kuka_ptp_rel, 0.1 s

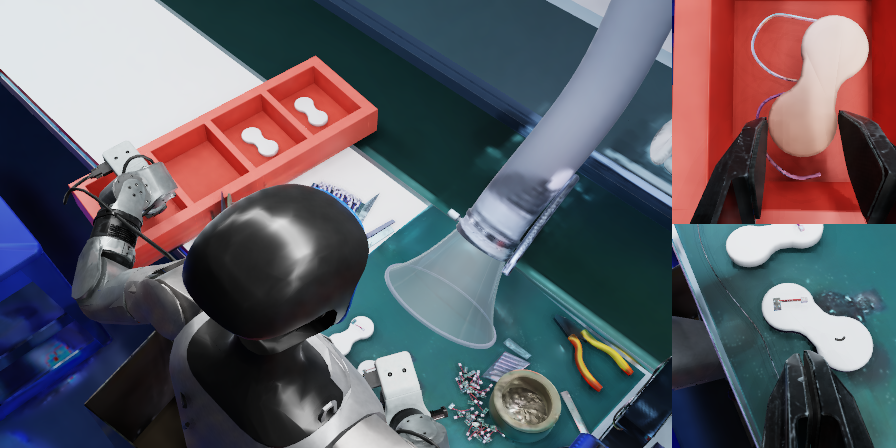R joints 4 -23 38 -31 -7 44 28, 171 -4 28, 34 65 -68, 88 -47 -1, 0. L joints 13 50 44 13 -97 41 63, 109 492 60, 6 55 -84, 100 -10 0, 37. Camera -162 -245 989, 41 42 -81, 72 -70 0

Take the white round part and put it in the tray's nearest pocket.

R: PTP_REL {A1 0.02, A2 0.03, A3 -0.02, A4 0.02, A5 -0.05, A6 -0.01, A7 0.05}
L: PTP_REL {A1 -0.64, A2 -0.77, A3 -1.29, A4 1.32, A5 1.72, A6 -1.13, A7 -1.76}
L: GRIP(23.8)
